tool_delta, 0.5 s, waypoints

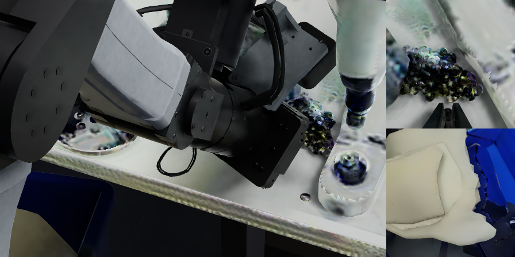R 373 432 160, 32 88 34, 74 0 -68, 98. L 63 730 706, 52 71 48, 68 0 -74, 8. Camera 751, -2 71 70, 100 3 0

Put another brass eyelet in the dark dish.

R500500500 L530497485502510503496
